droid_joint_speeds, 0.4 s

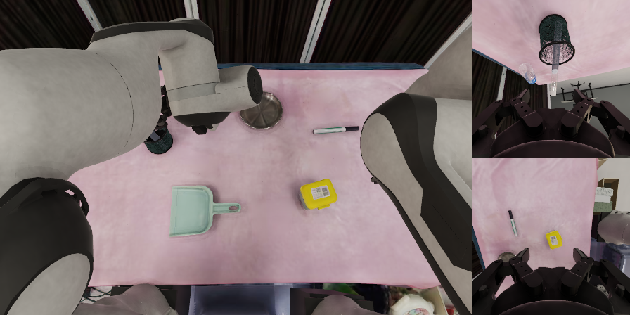R joints 0 -40 -1 -153 1 113 45, 336 -248 305, 0 2 -100, -100 0 0, 85. L joints -3 9 -17 -133 63 110 2, 497 253 193, 18 80 -57, -96 28 9, 84. Camera 112 4 850, 36 3 -93, 5 -100 -1

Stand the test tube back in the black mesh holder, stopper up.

[0.00, 0.00, 0.00, 0.00, 0.00, 0.00, 0.00, 0.00, -0.01, -0.01, 0.01, -0.01, 0.00, 0.01, 0.00, 0.00]
